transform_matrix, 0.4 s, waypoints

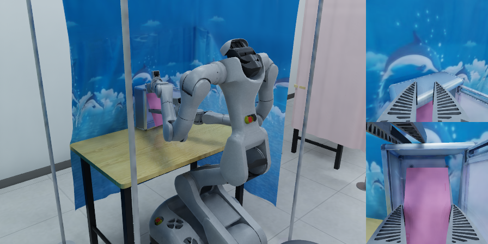R 695 -55 135, 98 19 -5, 19 -98 0, 112. L 709 -23 293, 91 -39 -16, -40 -92 0, 40. Camera -1007 1163 801, 72 -61 -34, -65 -76 0
right matrix: 0.050 0.188 0.981 0.695 0.007 -0.982 0.188 -0.055 0.999 -0.002 -0.051 0.135; gripper: 0.112
left matrix: 0.144 -0.397 0.906 0.709 -0.061 -0.918 -0.392 -0.023 0.988 0.001 -0.157 0.293; gripper: 0.040

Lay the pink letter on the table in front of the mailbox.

right matrix: 0.175 0.191 0.966 0.592 0.035 -0.982 0.188 -0.052 0.984 0.001 -0.178 0.126; gripper: 0.106
left matrix: 0.188 -0.396 0.899 0.707 -0.077 -0.918 -0.388 -0.022 0.979 0.003 -0.203 0.270
